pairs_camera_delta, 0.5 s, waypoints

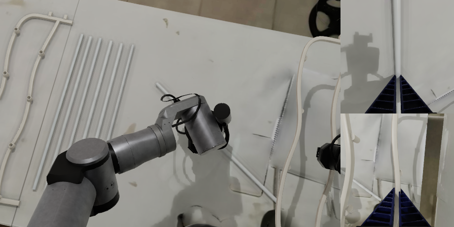R 388 100 990, 5 -6 100, 99 15 -4, 10. L 118 69 1175, 15 13 98, 70 -72 -1, 9. Camera 1162, 0 -28 -96

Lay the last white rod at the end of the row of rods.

R: position x=+0 y=+0 z=+0 grip=-10 | L: position x=+0 y=-5 z=-18 rotation rx=-0.1 ry=-0.1 rz=+0.0 grip=-9
